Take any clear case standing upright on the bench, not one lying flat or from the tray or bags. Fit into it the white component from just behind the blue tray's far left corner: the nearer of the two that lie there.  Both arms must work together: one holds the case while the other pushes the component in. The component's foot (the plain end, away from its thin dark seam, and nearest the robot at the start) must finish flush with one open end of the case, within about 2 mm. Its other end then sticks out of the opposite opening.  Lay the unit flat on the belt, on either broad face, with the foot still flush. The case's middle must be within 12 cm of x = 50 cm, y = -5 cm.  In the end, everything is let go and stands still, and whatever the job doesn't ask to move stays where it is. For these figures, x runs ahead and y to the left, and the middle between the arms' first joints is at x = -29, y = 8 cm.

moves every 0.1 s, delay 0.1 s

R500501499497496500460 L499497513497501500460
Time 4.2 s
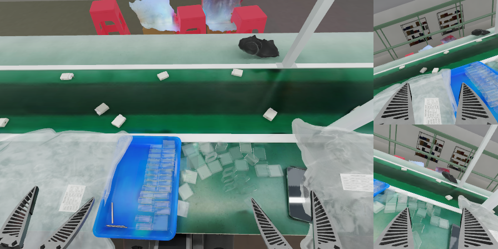C558 R555607262504536593594467508119e526572100 L424607263503536593595529486119e367546124

R499501499495491500460 L498493527494501500460
R499499501494489499460 L499489536493502500460
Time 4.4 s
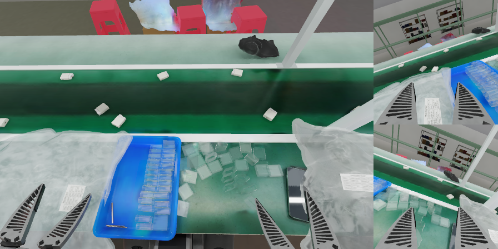C558 R555608261500539592594468513087e528574101 L423608266503540591595528484087e367549126

R498499501494490499460 L499487540493503501483
R497498502495490500468 L498486541494503502492
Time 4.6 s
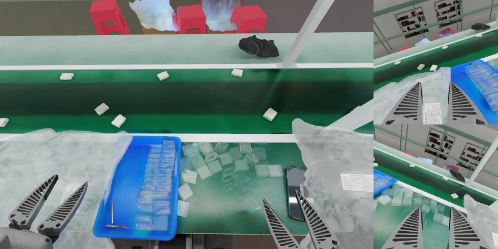C558 R555608261493543590592468522054e533579104 L424608272505547588595525481062e365555133

R498499501494490499492 L495487543493503502500
R499501502493490498500 L494490544491503501500
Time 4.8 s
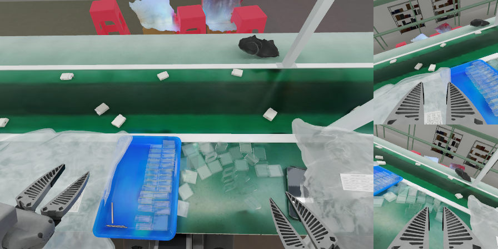C558 R555609260487548587590469530032e539585108 L424608278507554584595523477057e363559145

R497500502493490499500 L492489543492503502500e482461567
R498500502493490499500 L492495541491503502500e488446561
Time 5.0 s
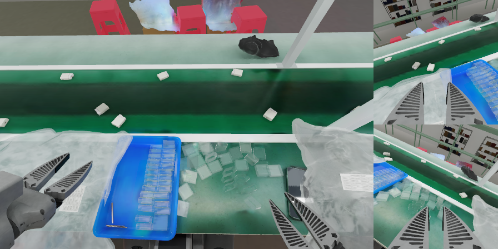C558 R554610260482553583587470538032e547590113 L424607286510560579594521473057e359556159

R499502502492490498500 L494502540489503502500
R499502502493491497500 L493499537491502502500
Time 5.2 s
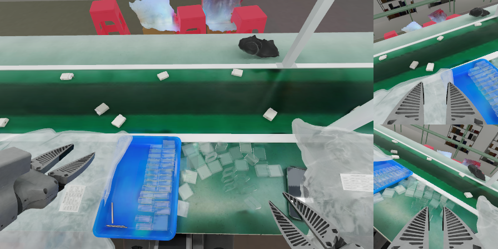C558 R554610260476558578584472546032e556594120 L424610292512567573593518469057e357545171

R499503502492491497500 L491497538492502502500e507454548
R499505501491491497500 L493504537490503501500e505518555
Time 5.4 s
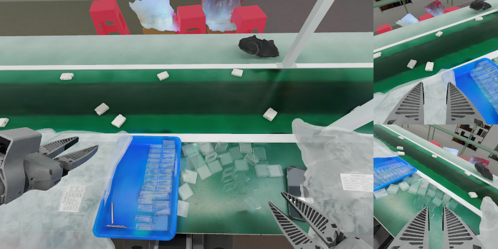C558 R554611259472562573580473553032e566595126 L423612298512573568593516466057e358533180

R501504502491493497500e552488532 L496496545489504500500e507540564
R501505501491494497500e550482533 L504497554488505499500e515540577
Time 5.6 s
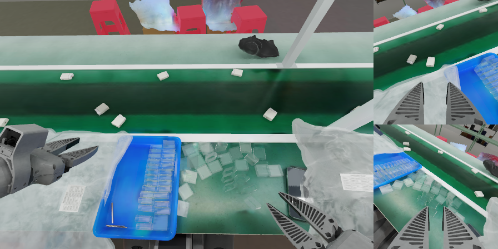C558 R553613259469568567577476560032e576594133 L419616300511577563593515466057e358534185

R503508500490495495500 L512500558487507499500e523529586
R502508500489495495500 L515501560487508500500e530512588
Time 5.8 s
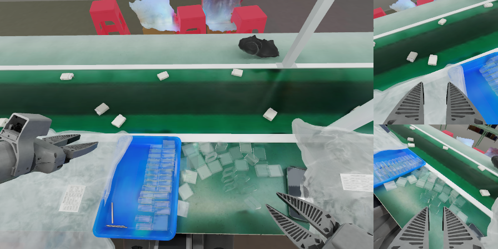C558 R554614259468573561574479564032e585591140 L417620306512581557593511465057e360541194

R500504501494497497500 L514493546492507500500e524496564
R501505502494499498500 L510492540494505500500e522485549
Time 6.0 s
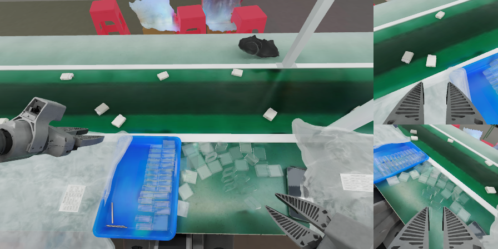C558 R554616259468578554571481568032e592588146 L419623313514586549591508460057e364543207

R499511498489499498500e530472529 L502502537494503500500
R501510500489499497500e543447532 L500508533494502499500
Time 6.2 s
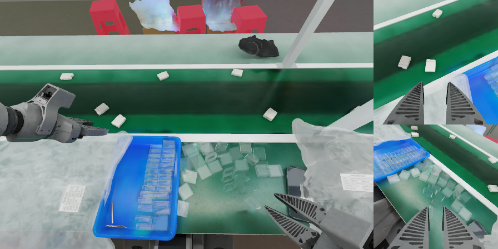C558 R553618258468581550570485570032e596585151 L420624320515589544590506457057e369541217

R507506502493500495500e534451522 L502502522497501499500
R506512499491502496500e528450523 L502503518498500499500
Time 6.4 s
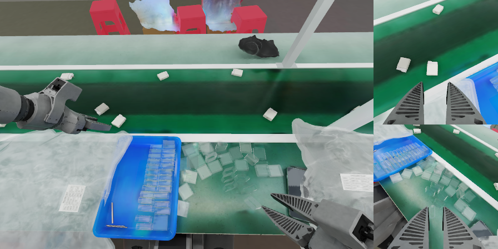C558 R552619259468583545570489571032e603576156 L420627326516590540589504455057e373538223

R505516498490503496500 L500510516497501500500e513483518
R505514500492502496500 L501508516498501499500e514481517
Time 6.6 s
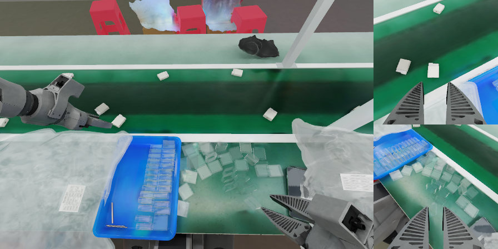C558 R552621258470587539571492570032e608568160 L420630328516592537589502455057e375537226

R505510501494502497500 L499497520500500499500
R503506501496502498500 L499498514
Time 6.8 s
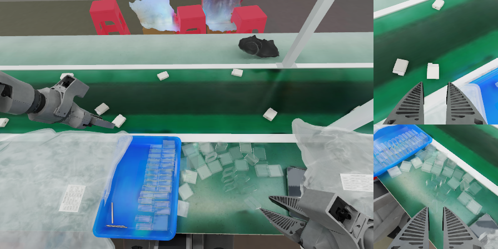C558 R553624257472590535572495570032e610563164 L420632331517592535589501454057e378533229

R503506501497502499500 L501502509
R502507501497501499500e503485505 L500504507
